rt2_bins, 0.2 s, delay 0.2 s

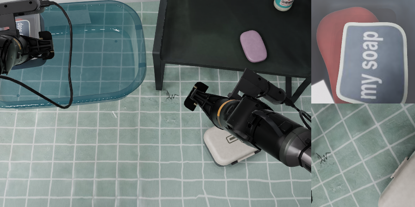R 296 -127 104, 42 8 -90, -47 -83 -29, 99. L 444 271 127, 52 6 -85, 11 -99 0, 88. Camera -5 9 890, 38 -1 -93, -4 -100 0

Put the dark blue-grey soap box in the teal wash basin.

0 121 127 128 129 144 104 0 128 128 128 128 128 128 136
